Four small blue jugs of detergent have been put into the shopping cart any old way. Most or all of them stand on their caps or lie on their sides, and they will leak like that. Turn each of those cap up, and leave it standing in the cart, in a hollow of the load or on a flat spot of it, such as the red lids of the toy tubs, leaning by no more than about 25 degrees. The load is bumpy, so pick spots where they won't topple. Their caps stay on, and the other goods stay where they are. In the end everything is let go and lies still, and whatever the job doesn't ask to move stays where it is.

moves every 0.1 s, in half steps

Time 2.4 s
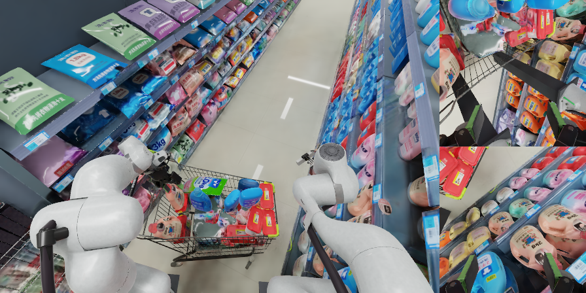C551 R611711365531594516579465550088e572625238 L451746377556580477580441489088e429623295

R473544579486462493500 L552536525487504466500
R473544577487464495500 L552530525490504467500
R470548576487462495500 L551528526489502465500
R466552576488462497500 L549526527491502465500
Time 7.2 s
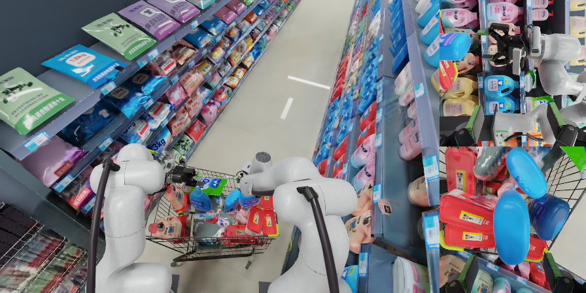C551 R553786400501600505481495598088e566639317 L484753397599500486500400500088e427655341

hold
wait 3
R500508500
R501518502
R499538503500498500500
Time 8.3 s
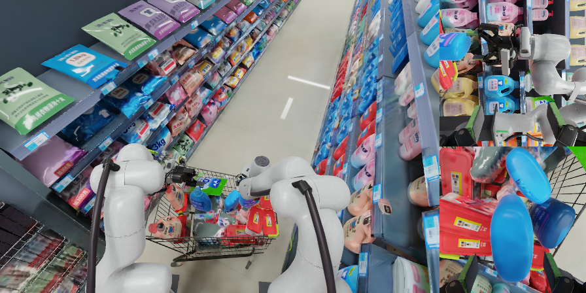C551 R551796400500600505481495598088e565644322 L484753397599500486500400500088e427655341

R503548507
R506542508
R508540508
R508540508
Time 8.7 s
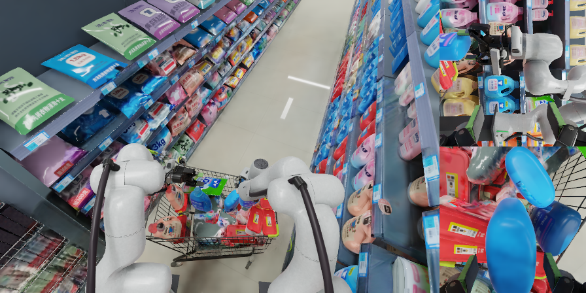C551 R551802400499600504481496598088e565649327 L484753397599500486500400500088e427655341

R509542507
R509530505
R511520504
R511508504
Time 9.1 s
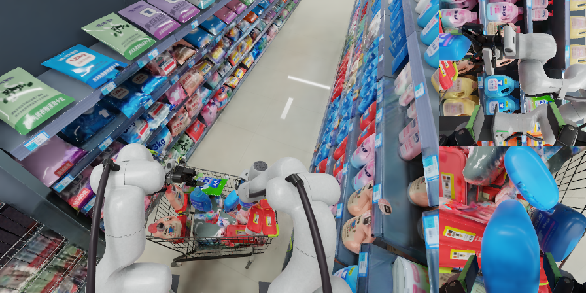C551 R551807401499600504481496598088e565652329 L484753397599500486500400500088e427655341

R511500504502498495500
R510496502502498495460
R509498500500496496460
R506498499500498496460
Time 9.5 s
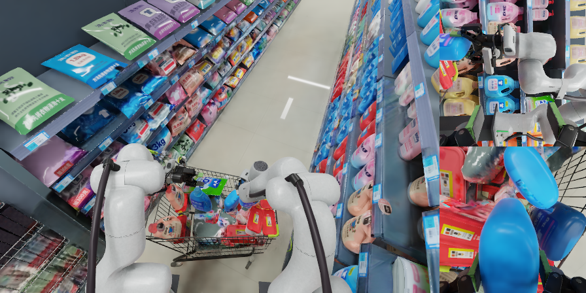C551 R552807401500600505480495598070e565652330 L484753397599500486500400500088e427655341

R504498498500500496460
R502498499501500497460
R502498499499502498460
R502498499499502498460
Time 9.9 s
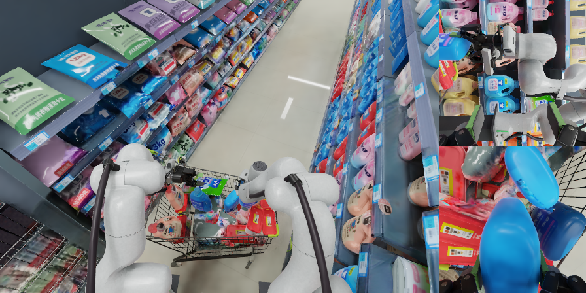C551 R552807401501600505478495598067e564652330 L484753397599500486500400500088e427655341

R504498498
hold
hold
hold
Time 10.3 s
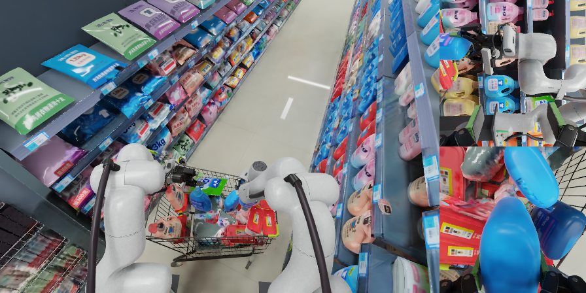C551 R552807401501600505479495598067e564652329 L484753397599500486500400500088e427655341

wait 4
R501484497
R501468497
R501432497496500502490
R499394498492500501490
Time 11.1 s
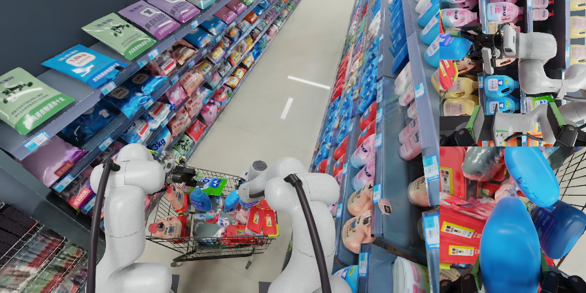C551 R552806401502600504479497598067e564651329 L484753397599500486500400500088e427655341

R498374496484508503490
R494366496477514503490
R489384496473524503490
R482408495469532503490
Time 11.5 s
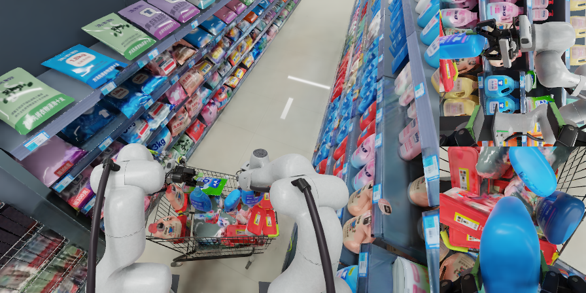C551 R554792401504600492487508599067e566645324 L484753397599500486500400500088e427655341

R474430496466536506490
R471442498462538508490
R468450492458540509490
R466460487455542513490
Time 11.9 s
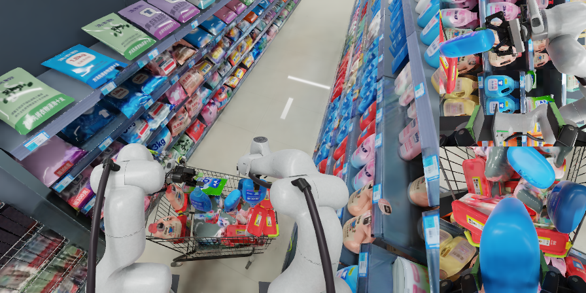C551 R554783403503597478506522597067e566646325 L484753397599500486500400500088e427655341

R462468482453542516490
R459470476452542519490
R458470473451542522490
R456466480451540523490
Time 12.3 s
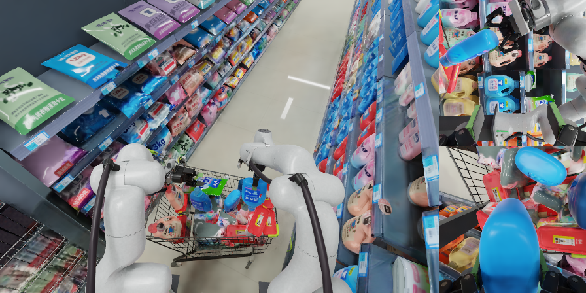C551 R553780401493591458525542587067e568652330 L484753397599500486500400500088e427655341

R460462493457540526490
R463454505460540528490
R463450516465542530490
R460444519466542532490
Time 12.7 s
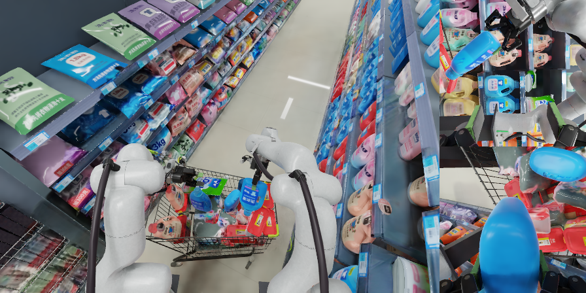C551 R552778398478580444538560571067e571660335 L484753397599500486500400500088e427655341

R458442523467542534490
R455438522468542538490
R453438523469542540490
R455436522471542543490
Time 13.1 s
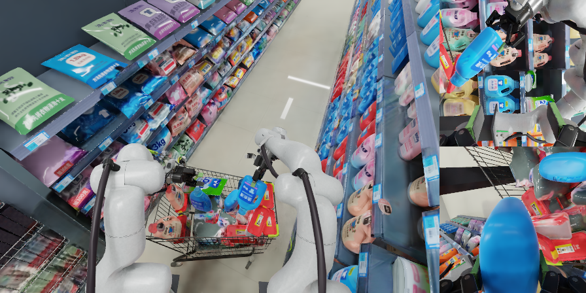C551 R551774399459568439545573552067e577667338 L484753397599500486500400500088e427655341

R457432521472544545490
R457428521472544547490
R459426520475544548490
R459422520476544550490
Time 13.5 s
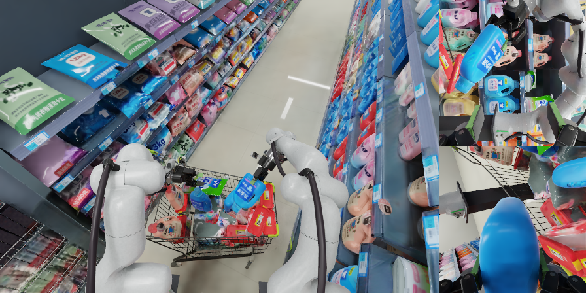C551 R549771400439553442543584532067e584671340 L484753397599500486500400500088e427655341

R459418522479544551490
R459414520479544553490
R460412518480544554490
R462410517483546556490
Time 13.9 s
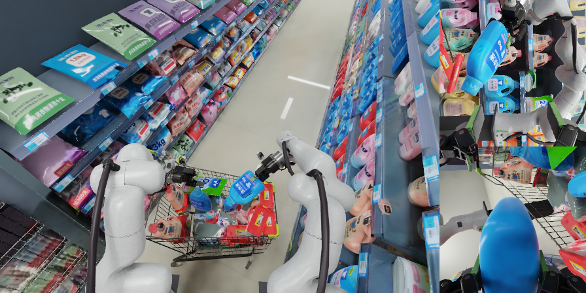C551 R547768401421537451534593515067e590673339 L484753397599500486500400500088e427655341

R463408516484546559490
R466406517486546558490
R467404519489548559490
R469402520491548559490
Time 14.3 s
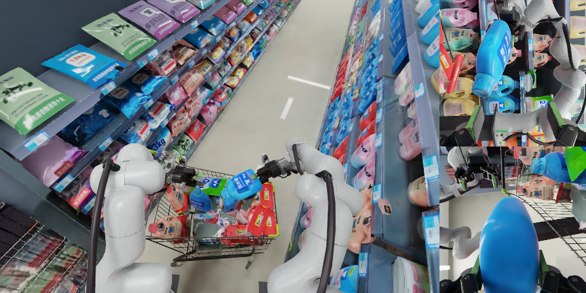C551 R545764402408517466518598501067e596673337 L484753397599500486500400500088e427655341

R473410518497538547490
R479418518503526536490
R482426519508516527490
R481428521510514522490
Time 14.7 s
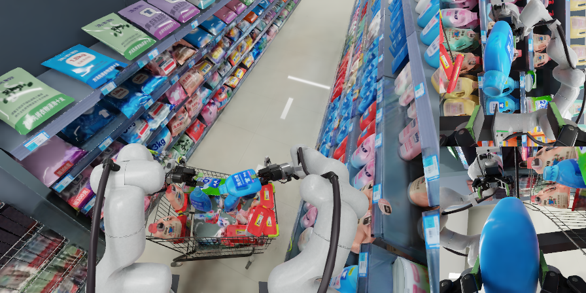C551 R544762401404507473509599495067e600673336 L484753397599500486500400500088e427655341

R479428522511512521490
R481428521511512519490
R486436517508510518490
R494452511506508513490
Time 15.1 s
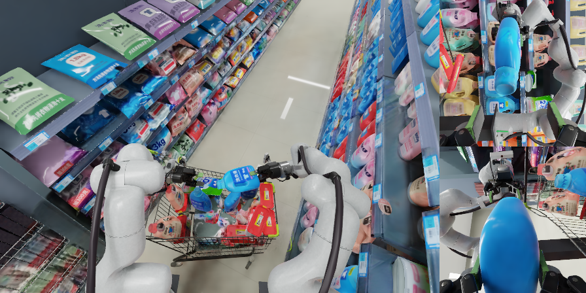C551 R542755404403503477503600499067e600671335 L484753397599500486500400500088e427655341

R502472504504506509490
R504492498
R502502499
R498508501
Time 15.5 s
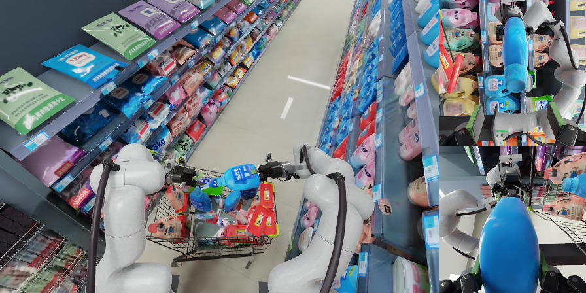C551 R542752403402500480500600500067e601669333 L484753397599500486500400500088e427655341

R497506503
R496506506
R498504505
R498506505
R498506505
R498506505
R500506504
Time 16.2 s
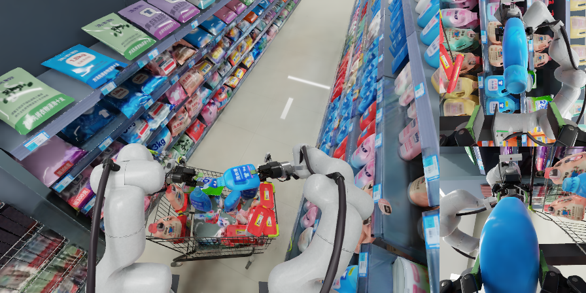C551 R542752403402500479499600500067e601669334 L484753397599500486500400500088e427655341

R501504506
R502502505
R503502503
hold
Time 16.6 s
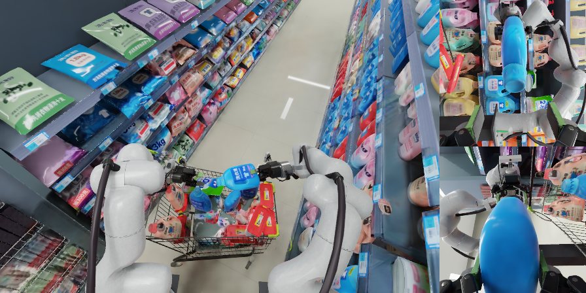C551 R542753404402500479499600501067e601670334 L484753397599500486500400500088e427655341

hold
hold
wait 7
L514500498
L531500495
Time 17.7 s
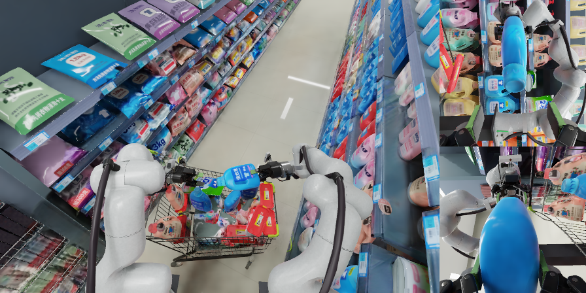C551 R542753404402499479499600501067e601670334 L484753397599500486500400500088e428654341

L560498491500496500500
L583494490500494500500
L571492493499492498500
L577490491500492500500
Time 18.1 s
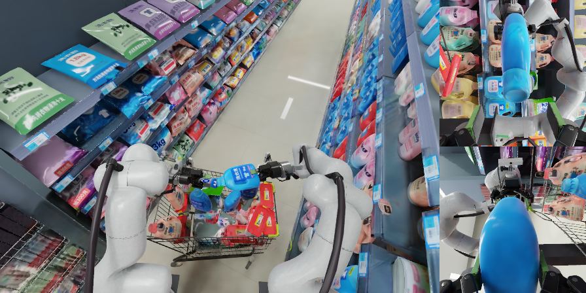C551 R542753404402499479499600501067e601670334 L495754394599501486501400501088e431653340

L577490492500490500500
L558490499499490498500
L552492499501492497500
L545492502501494497500
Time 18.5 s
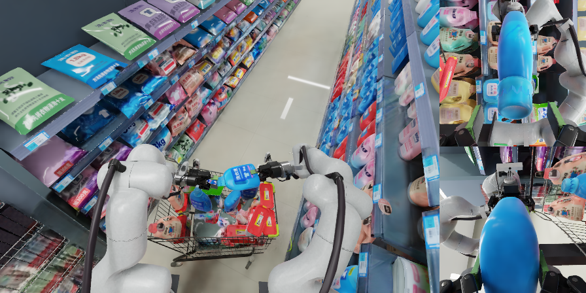C551 R542753404402499479499600500067e601670334 L504753393599502487502400501088e435651338

L544494505501494497500
L546494506501494497500
L534496507501494497500
L520496506501494497500
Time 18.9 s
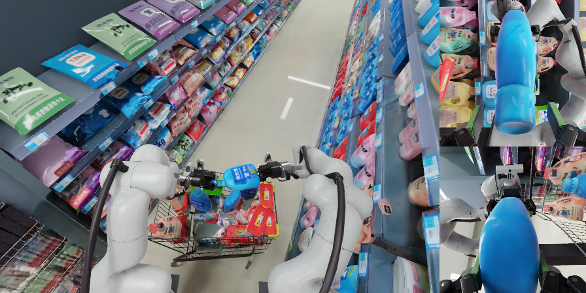C551 R542753404402499479499600500067e601670334 L509753392599502487502400501088e437650338

L508494509501494497500
L502494510501494497500
L503492512501494497460
L503492512503494497460
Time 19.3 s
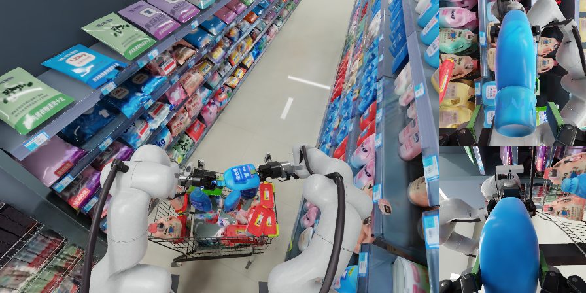C551 R542753404402499479499600500067e601670334 L510753392599502488502400501078e437650338

L501494508501496497460
L502496504501498497460
L501496502501498497460
L501496502501500497460
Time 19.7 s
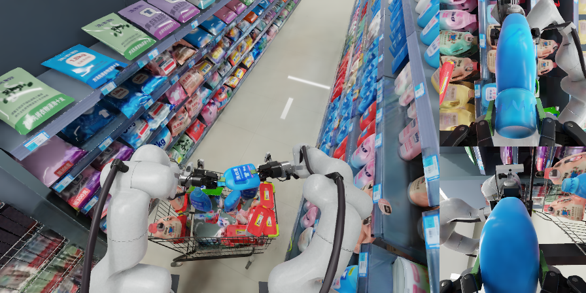C551 R542753404402499479499600500067e601670334 L510753393599502490502400501054e437650338

L501496502501500497460
L501496502501500497460
L501496502
hold
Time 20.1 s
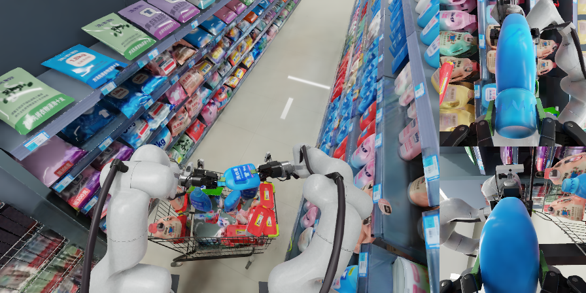C551 R542752404402500479499600500067e601670334 L510753393599501490501400501054e437650338

hold
R497504499
R497504499
R497504499
R497504499
R497504499
R497504499
hold
R497504499499500498521
R497504499499500498521
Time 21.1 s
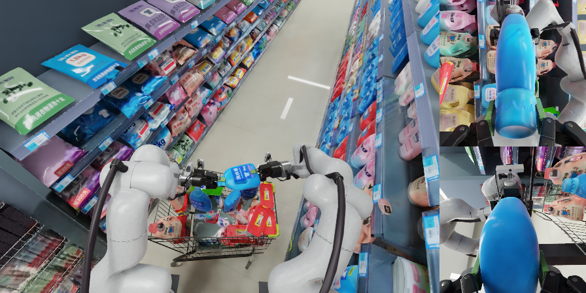C551 R542752404402499479499600500070e601670334 L510753393599501490501400501054e437650338

R497504499499500498521
R500506500499500498515
R506508504 L501496502
R511508504 L501494502
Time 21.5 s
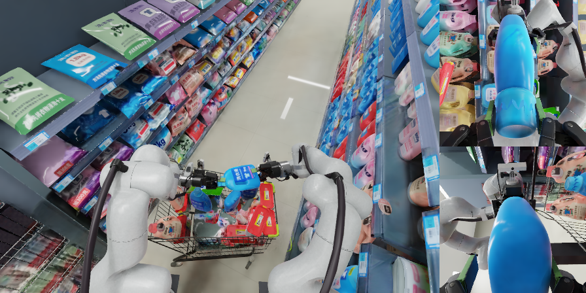C551 R541752403402498478498600500088e601670334 L510753393599501490501400501054e437650338

R509508505 L501494502
R509508505 L501494502
R509508505 L501494502
R509508505 L498494501
R506506504 L498496501
R503506503 L498496501
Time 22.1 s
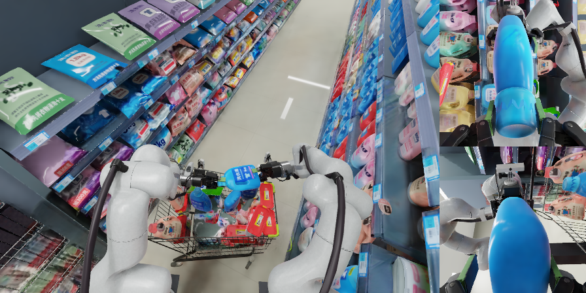C551 R542752404402499479500600499088e601670334 L510753393599501490501400501054e437650338

R501504502 L498496501
L497496499
R522502506 L497496499
R543502509 L497496499
R570506511500500496460 L497496499
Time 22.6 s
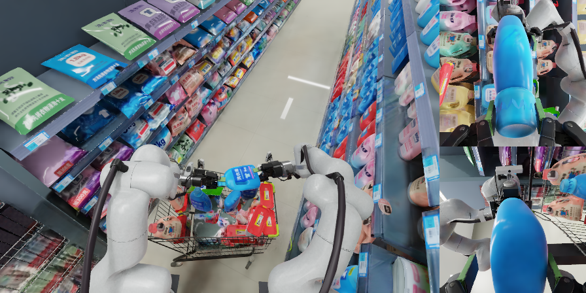C551 R545753405402501480501600500088e602670334 L510753393599501490501400501054e437650338

R591508508497500493460
R572508501497498493460
R556516489494498485460 L496500495499506507490
R539526474491498474466 L492500491499510513490
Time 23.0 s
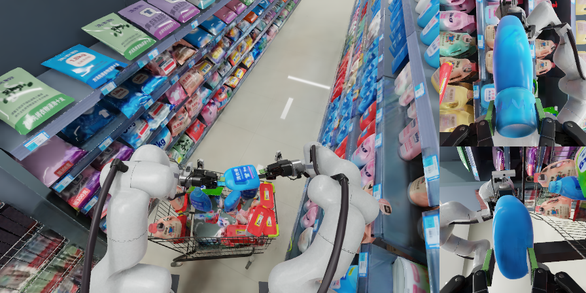C551 R557753407402507483507600499040e604669332 L509753393599500490501400501054e437650338

R528538459489500461477 L483500481498522525490
R521544454488504453491 L478498475496530537490
R512550442488506448500 L476494471497536543490
R506554434488506447500 L476488471498536546490
